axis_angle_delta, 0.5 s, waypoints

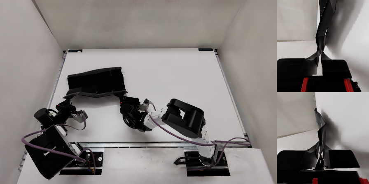R 323 123 71, 93 23 -28, -29 2 -96, 9. L 292 406 95, 93 -29 -25, -30 -14 -94, 9. Camera -126 22 859, 52 1 -85, 0 -100 -1

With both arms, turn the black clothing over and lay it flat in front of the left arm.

right position: 1.0 -0.6 -1.7; rotation: -0.40 0.70 0.58 5.7; gripper: 0.0
left position: -2.6 -1.3 -3.9; rotation: -0.50 0.77 0.40 10.3; gripper: 0.0
